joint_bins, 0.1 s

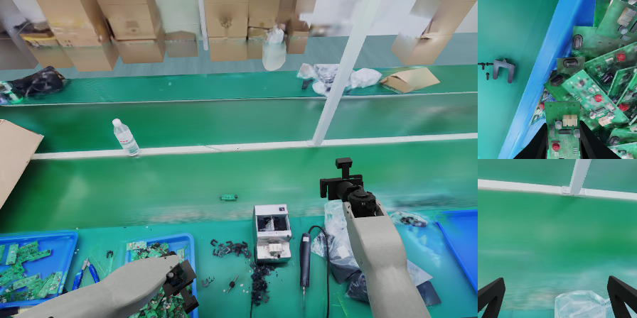R joints 5 -9 0 97 -1 -41 1, 598 -291 261, 78 -6 -63, 2 -99 13, 89. L joints 15 53 -69 -95 -55 -4 56, 310 251 67, -2 1 -100, -55 83 2, 26. Torso joints -65. Base. Camera 163 63 979, 60 -2 -80, -2 -100 0

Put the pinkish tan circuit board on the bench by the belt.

128 128 128 128 128 128 128 253 134 125 125 132 123 116 128 65 128 128 128 128
